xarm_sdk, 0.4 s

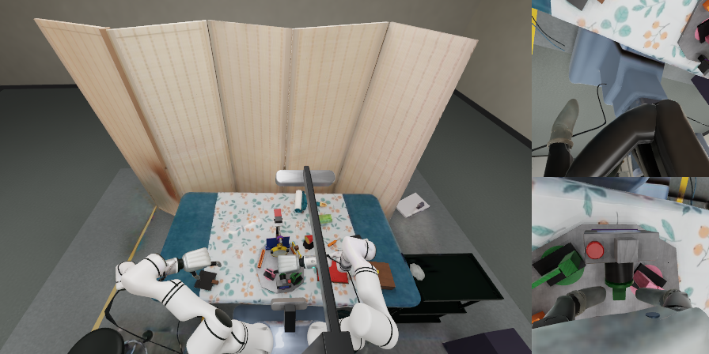R 305 -8 89, -2 20 -98, -8 98 21, 33, tips 1 94 118, -11 125 144, -15 84 77, -31 79 71, -50 84 67. L 259 333 245, -37 -36 -86, 43 -88 18, 89, tips 33 75 140, 45 150 142, 39 79 81, 55 75 68, 71 79 61. Camera -112 74 1216, 70 -1 -72, -2 -100 -1
right.set_servo_cartesian([304.7, -7.7, 89.4, 168.1, -0.3, -175.0])
right.set_gripper_position(269)
right.move_thumb(1.1, 93.8, 117.7)
right.move_index(-10.9, 125.0, 144.1)
right.move_middle(-14.6, 83.6, 77.5)
right.move_ring(-31.3, 78.8, 71.1)
right.move_little(-49.9, 83.9, 66.8)
left.set_servo_cartesian([258.6, 332.9, 244.8, 168.0, 28.9, 20.0])
left.set_gripper_position(738)
left.move_thumb(33.1, 75.2, 140.0)
left.move_index(44.9, 150.3, 141.8)
left.move_middle(38.7, 79.4, 80.5)
left.move_ring(54.7, 74.7, 68.1)
left.move_little(70.6, 78.8, 61.5)

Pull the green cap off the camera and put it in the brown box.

right.set_servo_cartesian([305.3, -6.3, 77.5, 168.3, -0.5, -175.4])
right.set_gripper_position(302)
right.move_thumb(1.2, 94.1, 117.2)
left.set_servo_cartesian([258.7, 333.0, 244.8, 168.0, 28.8, 19.9])
left.set_gripper_position(785)
left.move_thumb(33.0, 75.5, 139.8)
left.move_index(45.0, 149.9, 141.9)
